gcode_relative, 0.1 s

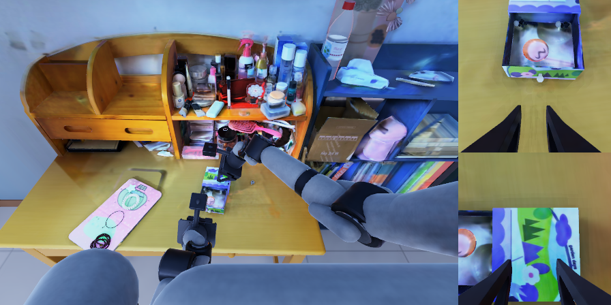R 562 88 57, 7 49 -87, 99 -13 1, 41. L 397 137 40, 75 -10 -65, -13 -99 0, 24. Base. Camera 63 62 675, 70 0 -71, 0 -100 0

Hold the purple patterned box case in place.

T1 G91 G1 X-0.2 Y-1.4 Z-2.7 A-0.1 B0.2 C0.0 S41.6
T2 G91 G1 X3.4 Y-0.9 Z-1.1 A0.0 B0.0 C0.0 S23.8
